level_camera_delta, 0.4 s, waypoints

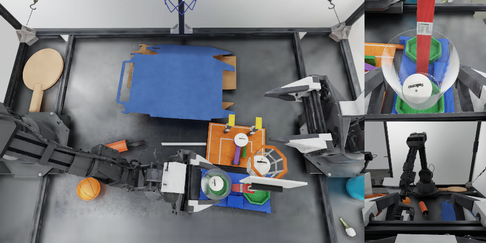R 170 387 127, -100 -1 0, 0 1 100, 81. L 81 566 2, 95 31 -7, -6 -5 -100, 71. Camera 688, -1 96 29, 100 1 0

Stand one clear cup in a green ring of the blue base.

L495515500501500504485
